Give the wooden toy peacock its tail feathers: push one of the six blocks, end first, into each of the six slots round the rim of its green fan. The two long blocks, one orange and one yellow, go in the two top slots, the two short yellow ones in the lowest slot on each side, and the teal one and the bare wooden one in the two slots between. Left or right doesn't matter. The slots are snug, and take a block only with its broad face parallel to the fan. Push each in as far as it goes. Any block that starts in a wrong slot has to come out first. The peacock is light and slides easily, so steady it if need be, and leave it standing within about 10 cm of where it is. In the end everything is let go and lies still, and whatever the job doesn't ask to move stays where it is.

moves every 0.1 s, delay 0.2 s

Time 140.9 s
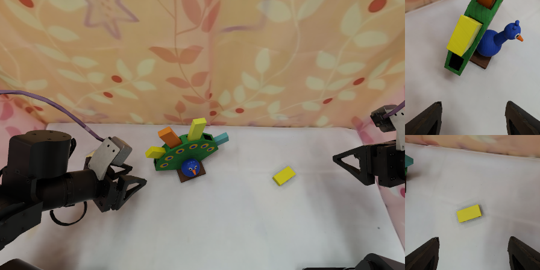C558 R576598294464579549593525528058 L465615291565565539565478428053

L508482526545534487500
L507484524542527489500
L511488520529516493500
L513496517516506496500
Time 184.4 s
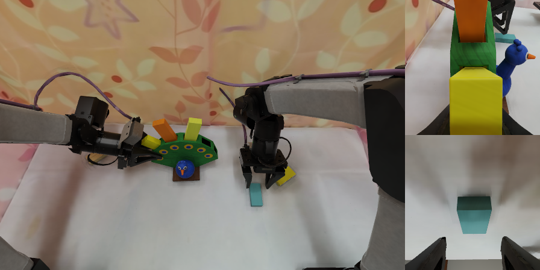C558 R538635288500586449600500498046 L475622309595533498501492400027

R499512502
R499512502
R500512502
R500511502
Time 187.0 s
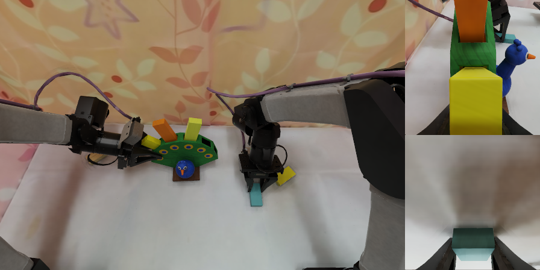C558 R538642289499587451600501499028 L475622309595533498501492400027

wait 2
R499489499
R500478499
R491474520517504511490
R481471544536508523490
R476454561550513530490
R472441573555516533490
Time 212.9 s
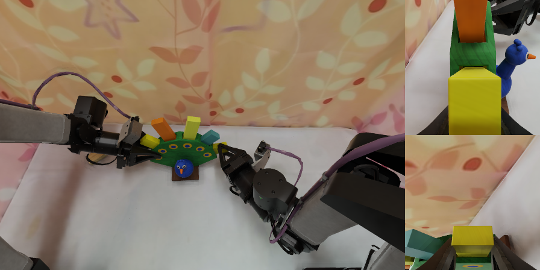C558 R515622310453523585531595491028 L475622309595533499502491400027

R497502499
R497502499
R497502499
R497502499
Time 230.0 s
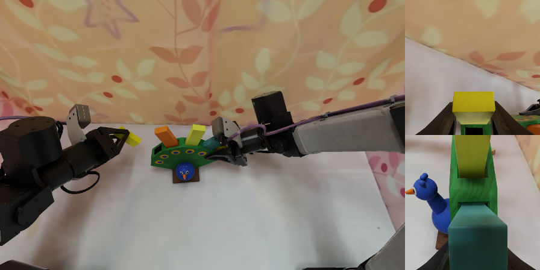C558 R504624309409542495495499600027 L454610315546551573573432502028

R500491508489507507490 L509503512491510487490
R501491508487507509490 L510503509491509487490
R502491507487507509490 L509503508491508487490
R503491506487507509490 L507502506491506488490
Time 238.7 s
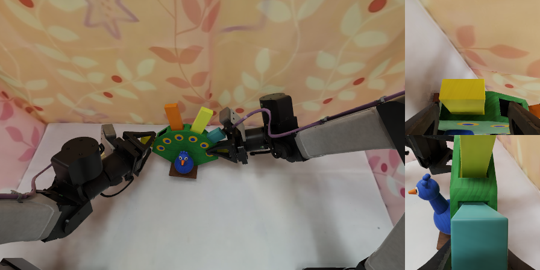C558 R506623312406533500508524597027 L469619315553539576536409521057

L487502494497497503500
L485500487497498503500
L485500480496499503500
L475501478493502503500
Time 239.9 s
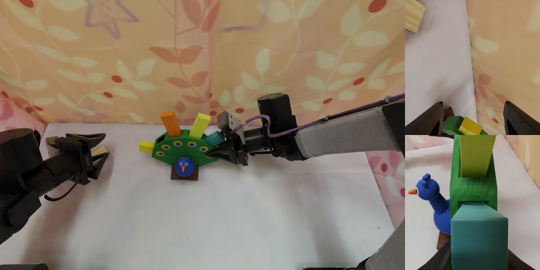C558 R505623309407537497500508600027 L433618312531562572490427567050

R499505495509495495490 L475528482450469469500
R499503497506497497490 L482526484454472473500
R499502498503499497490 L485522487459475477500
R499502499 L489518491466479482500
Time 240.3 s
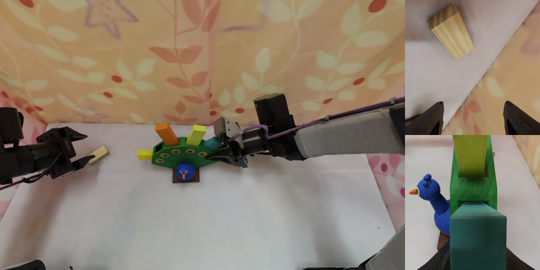C558 R505624308408540496496500600027 L425624312533578553455464582050

R499502499 L491516494472482486500
R499502499500500498524 L493515498482488491500
R499502499500500498524 L493514502490492496500
R512500494497499497521 L494510498494495499500
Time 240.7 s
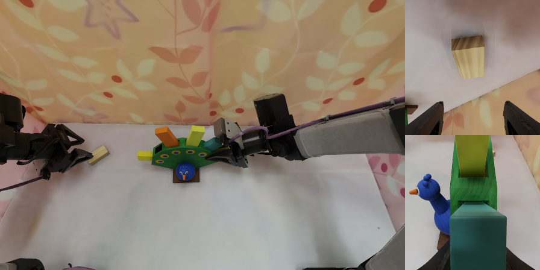C558 R505624308408540496495500600029 L421629315538584538439492579050

R527498490494498496500 L495505497495496500500
R541492490493499496500 L495501497496497501500
R549487492493500497500 L495501496496497501500
R557486495491509492500 L495501496496497501500
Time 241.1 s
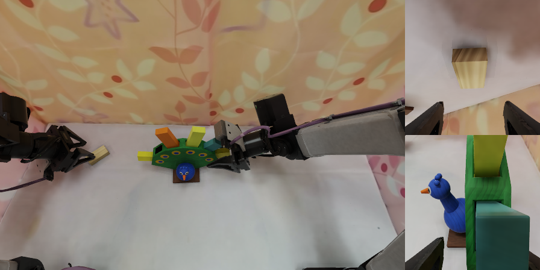C558 R509622305409542493493504600049 L421632314539585536437496578050

R562488496488518487500 L495501496496497501500
R570489489482530482500 L495501496496497501500
R578496481476539478500 L496501496497498501500
R581501471469545478500 L497502496497498501500
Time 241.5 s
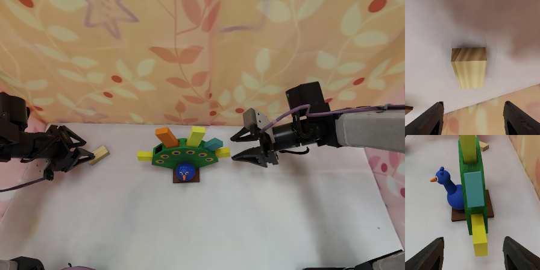C558 R526613307412547505509508599049 L421631315539585537436496577050

R582503466466549479500 L498502496497499501500
R578504463466551482500 L499501497
R575504460466552484500 L499501498
R566503465470548488500
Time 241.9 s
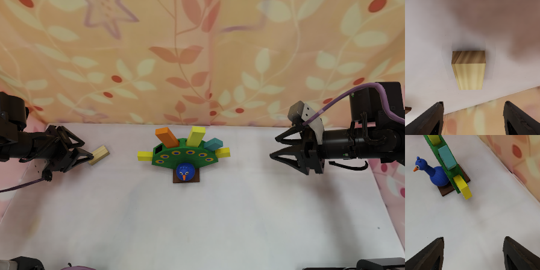C558 R550605302430563532555520581049 L420632314537586535435497576050

R560501470474544491500
R549497479481536493500
R543492487487530495500
R533493492492520496500
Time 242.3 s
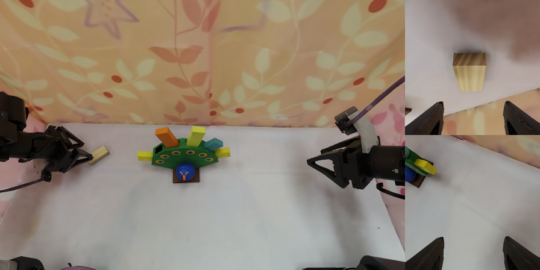C558 R567601294453576545585527545049 L420632314537586535435497576050

R526495496495514497500
R517498499497508497500
R512500501499505497500
R510501501499503497500
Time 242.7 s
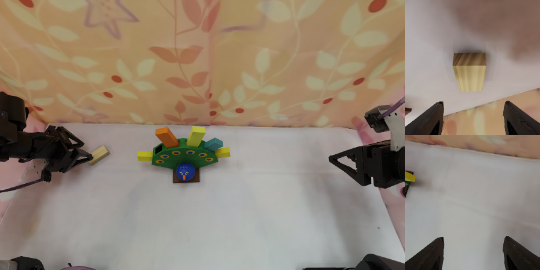C558 R574597293461578549592527530049 L420632314537586535435497576050

R509502501499503497500
R509502501499503497500
R508502501499503497500
R508502501499503497500
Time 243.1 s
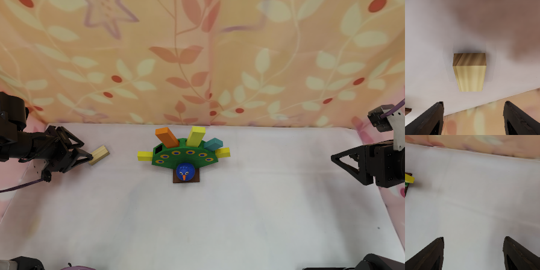C558 R574597293462578550592527529049 L420632314537586535435497576050

R509502501499503497500
R508501501499502498500
R506501501
R502501500
hold
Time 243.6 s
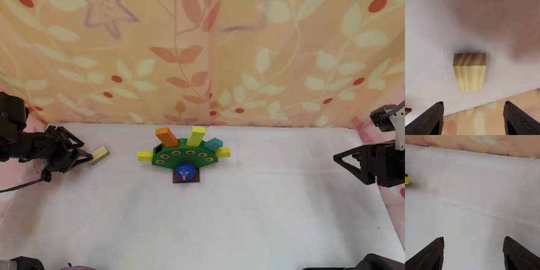C558 R576597294464579550593525527049 L420632314537586535435497576050

hold
hold
hold
L503507499
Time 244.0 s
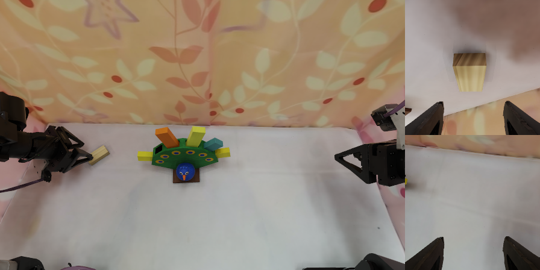C558 R577597294465579550593525526049 L420632314537586535435497576050

L504514498
L505516497
L505515498
L504512501
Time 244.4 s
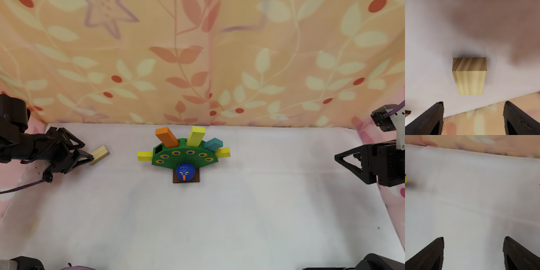C558 R577598294465579550593525527049 L420635313537586534435498576050

L503510502
L502510501
L503508500
L503509500
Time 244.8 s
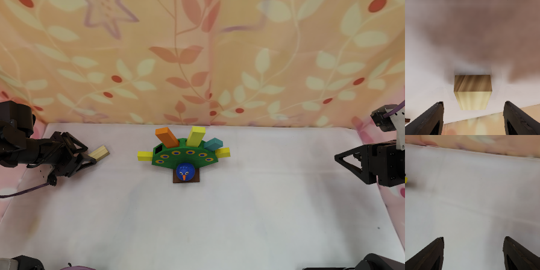C558 R576598294465579550593525527049 L420638313537586535435497576050

L503509500
L503508500
L503505499
L503503499
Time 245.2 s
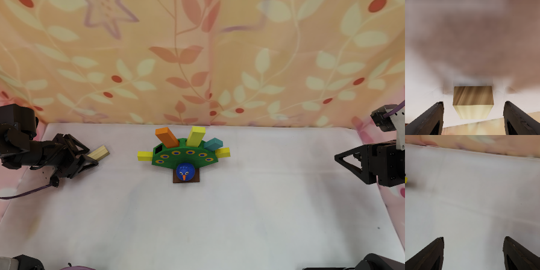C558 R576598294465579550593525527050 L420641313537586535435497576050

L503502499
L504502498
L504502498
L503502498
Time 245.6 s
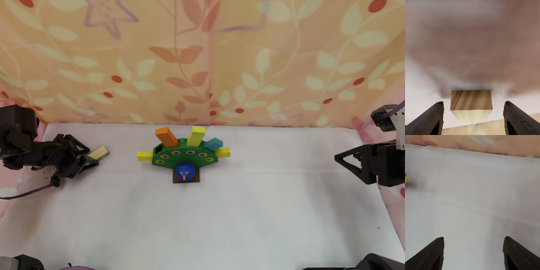C558 R576598294465579550593525527049 L420641313537586535435497576050

L502501499
L502501499
hold
hold
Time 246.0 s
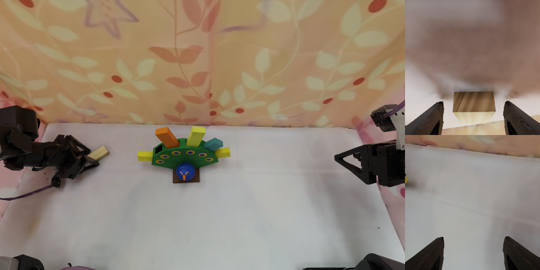C558 R576598294465579550593525527049 L421641313537586535435498576050

hold
hold
hold
L500500500500501500460
L500500500500501500460
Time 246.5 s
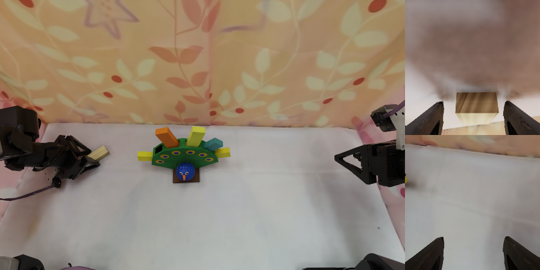C558 R576598294465579550593525527049 L421642313537586535435498576050

L500499501500501500469
L499500500500501500471
L499500501500501500471
L499499501500500500471
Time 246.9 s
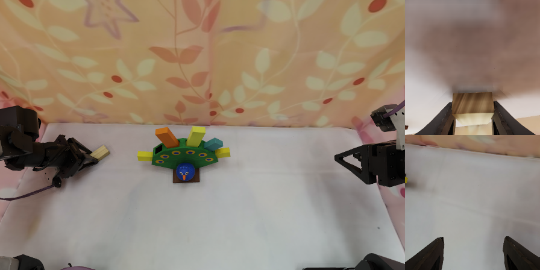C558 R576598294465579550593525527049 L421642313537586535435498576029

L499499500
L499499501
L501491496498501500490
L502482491497502500490
L501473497508514512490
L500465505522527524490
L508456505529537531490
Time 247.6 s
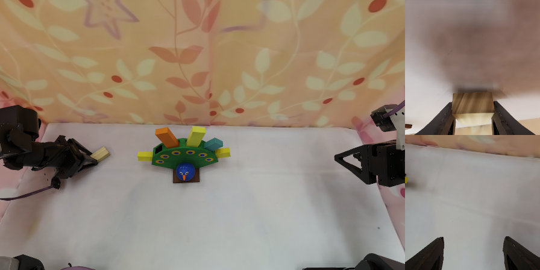C558 R576598294464579550593525527050 L421640311538587531437499578029

L516454498529541533490
L522451496528541534490
L525450497529540534490
L528452499530540535490
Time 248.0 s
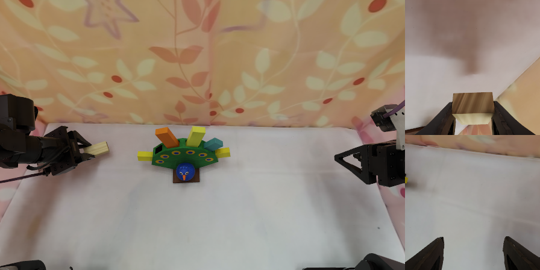C558 R576598294464579550593525527050 L429622312526585546484457589029

L529454500531539535490
L532457502533539536490
L533459505535538535490
L535463508537537534490
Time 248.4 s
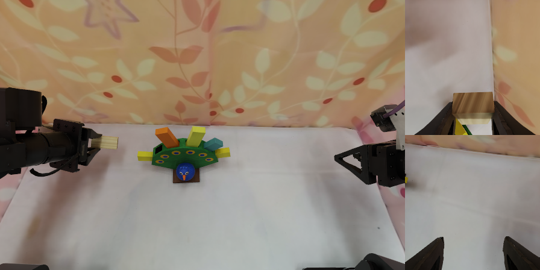C558 R576598294464579550593525527050 L441610311524578558531437572029

L537465511538536532490
L536471511536532527490
L535474511534529523490
L529480510529523517490
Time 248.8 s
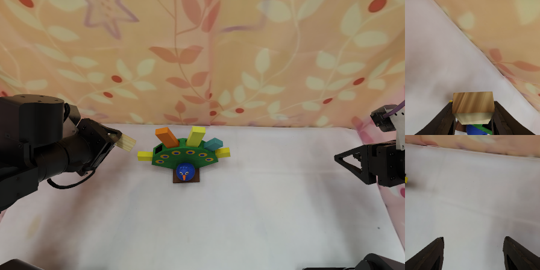C558 R576598294464579550593525527050 L455604309529568567572439531029

L525484510525519513490
L519490509518510507490
L515496508511502502490
L510495506507500499490
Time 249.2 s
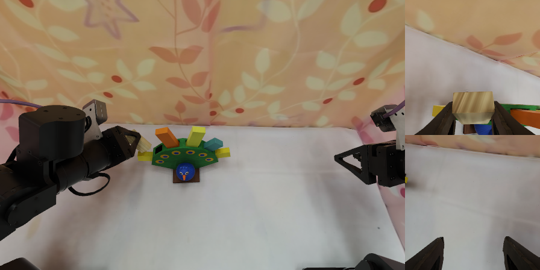C558 R576598294464579550593525527050 L464605309535562570586448503029

L506492505506499498490
L502489505506499497490
L502488506507499497490
L502488506507499497490
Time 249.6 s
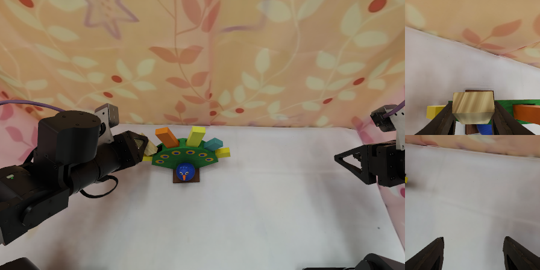C558 R576598294464579550593525527050 L466607309535563569587451501029

L502488506506499497490
L502488506506499497490
L502487506507499497490
L502488505506499497490
L501490504505499497490
L501491503504499498490
L500494502502499498490
L500498501
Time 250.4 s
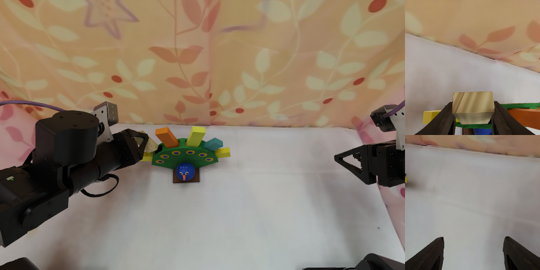C558 R576598294464579550593525527050 L466604310536559572586449499029

hold
hold
hold
L501502496500501502490
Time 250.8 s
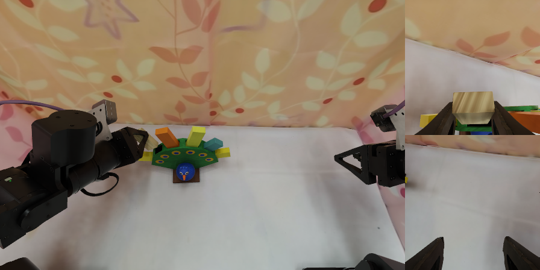C558 R576598294464579550593525527050 L467604310536558573586448499029

L502503494499502504490
L502503493499502504490
L501505495499501503490
L501506497498500503490
L503507499
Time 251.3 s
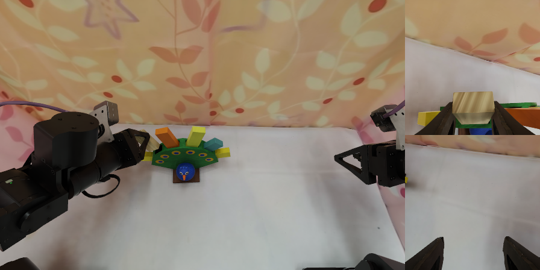C558 R576598294464579550593525527050 L468604309536558573586449498029

L505507500499500502490
L504506501
L502503502
L501502502
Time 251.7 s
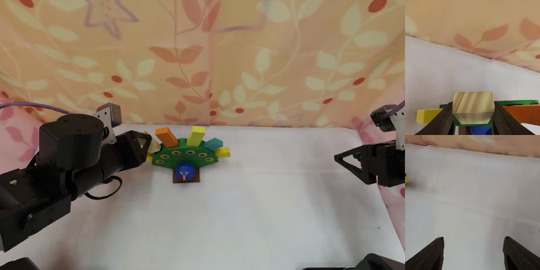C558 R576598294464579550593525527050 L469605308536559572587450498029

L500502501
L500502501
L501503501
L501503501
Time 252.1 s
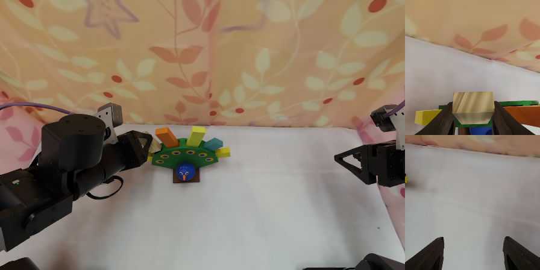C558 R576598294464579550593525527050 L469605309536559572587451498029

hold
hold
hold
hold
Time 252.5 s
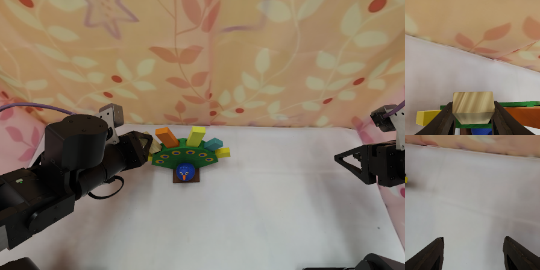C558 R576598294464579550593525527050 L469606309535559572587451498029

L502497500501501499490
L503495501
L504495501502501499490
L505495502
L505496502
L505498502
L505499501501500498490
L505501500501499497490
L504503498505496493490
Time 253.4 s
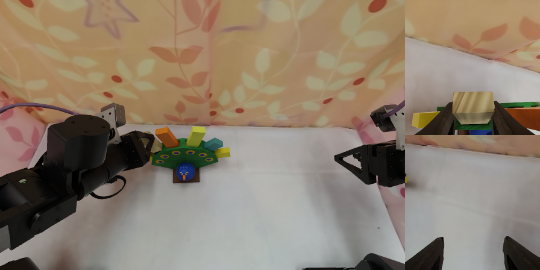C558 R576598294464579550593525527050 L470606309535559573587451497029

L504506496509493489490
L504508495511491486490
L503509494510491486490
L503509495508492487490
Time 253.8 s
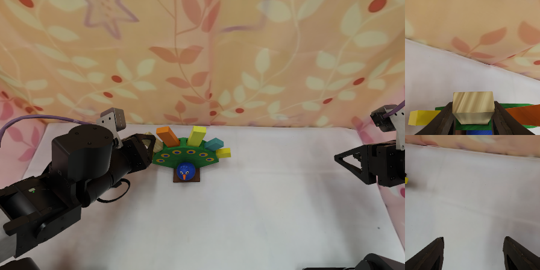C558 R576598294464579550593525527050 L470607309534550580584445499029

L503508496504495490490
L503508496503496492490
L504509495503497493490
L504511495503497493490
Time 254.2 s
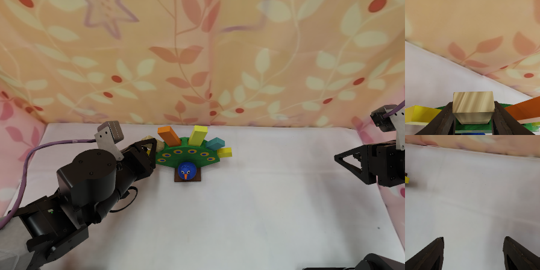C558 R576598294464579550593525527050 L471608308532539587577436500029

L503509495502498494490
L501506496501499496490
L499503497
L499503498
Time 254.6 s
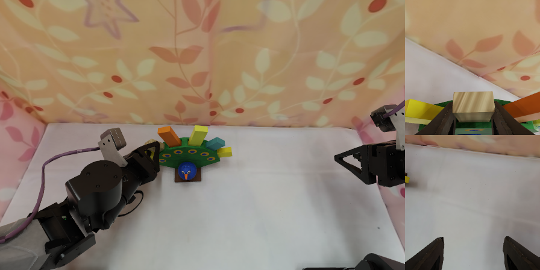C558 R576598294464579550593525527050 L472610307532535588574432500029

L499503498
L500503498
L500503498
L500503498
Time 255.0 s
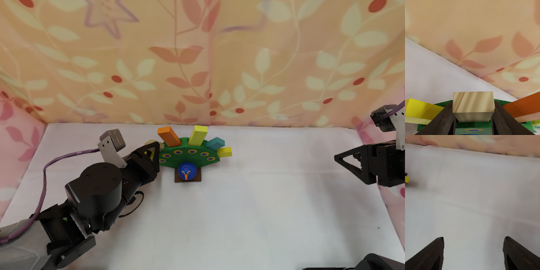C558 R576598294464579550593525527050 L472610307532534589573431500029

L500503498
L500503498
L500502499
L500502499
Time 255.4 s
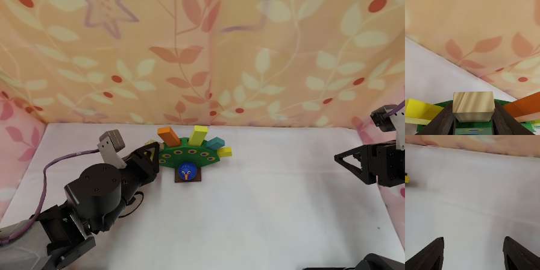C558 R576598294464579550593525527050 L472610307532534589572431500029

L500502499
L500502499
L500502499
L500502499
L500502499
L499502499
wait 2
L499501500500500501522
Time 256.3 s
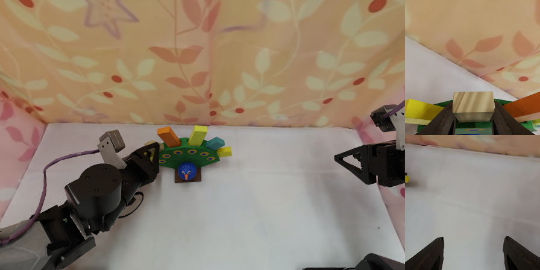C558 R576598294464579550593525527050 L472611307532534588573431500029

L499501500500500501522
L499501500500500501519
L500497501
L501494502
L501494502
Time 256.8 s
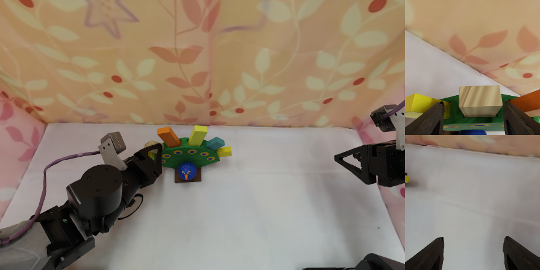C558 R576598294464579550593525527050 L472613306532536587574432501049

L500495502
L500495501501499499500
L497496497500499500500
L494497493499498501500
L491500488497498503500
L488506484496497504500
L482512479493498506500
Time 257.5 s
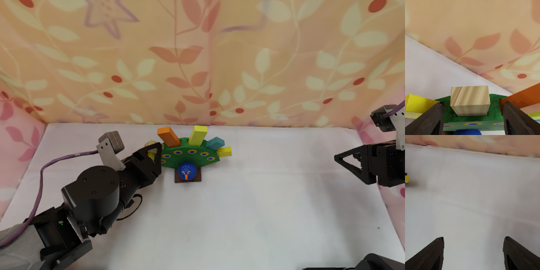C558 R576598294464579550593525527050 L472609304533534588573432499049

L478515476491499508500
L474511479491500507500
L473509482491501506500
L473508486492501505500
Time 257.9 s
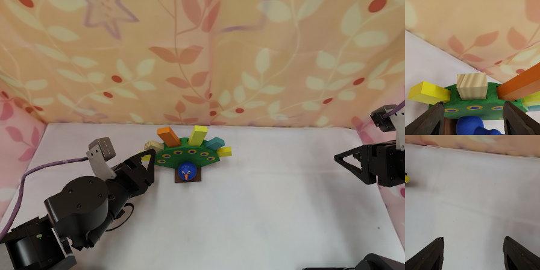C558 R576598294464579550593525527050 L468606298533535587574433499049

L474509489492500505500
L479508491494501505500
L484505492495501504500
L488501495497500502500
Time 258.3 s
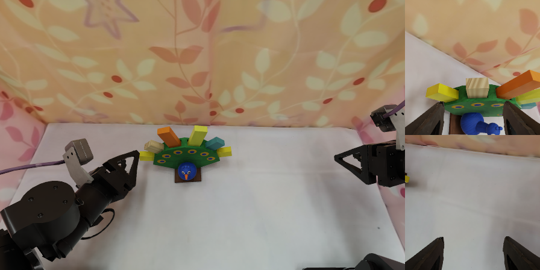C558 R576598294464579550593525527050 L460602295533535588573432499049

L491498498498500501500
L494496501499499500500
L496493503501499499500
L499493502
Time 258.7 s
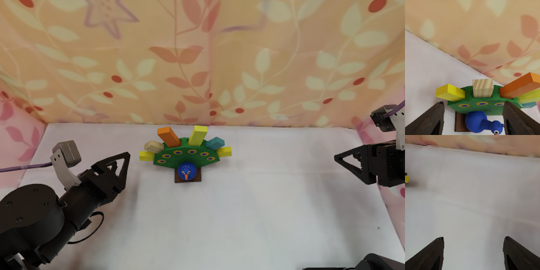C558 R576598294464579550593525527050 L458601295533535588573432500049

L499493502
L499494502
L499495502
L499496502
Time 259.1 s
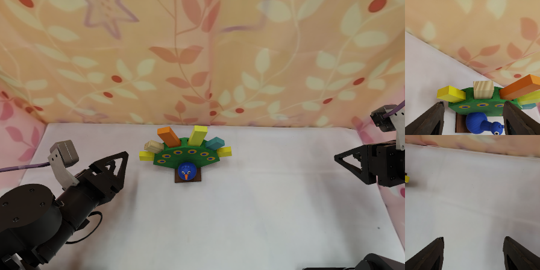C558 R576598294464579550593525527050 L458601295533534588573432499049

L499495502
L500495502
L501495502
L501497501
hold
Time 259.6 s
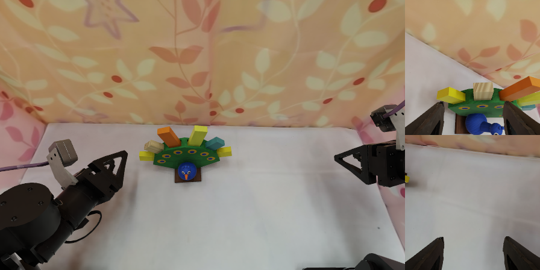C558 R576598294464579550593525527050 L457600295533534588572431499049

hold
hold
hold
hold
